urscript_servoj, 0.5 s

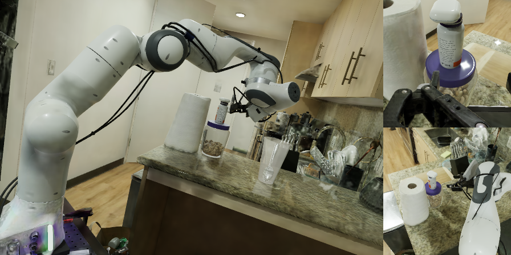R joints -13 31 -6 -75 72 102 77, 777 -16 249, 40 83 -40, 90 -44 -2, 83. Camera -215 -656 352, 73 66 -19, 69 -69 23
servoj([-0.2351, 0.5494, -0.1132, -1.3013, 1.2524, 1.7775, 1.3508])
rq_move(13)

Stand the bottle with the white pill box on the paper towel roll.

servoj([-0.2486, 0.5825, -0.0828, -1.2727, 1.2744, 1.7231, 1.3028])
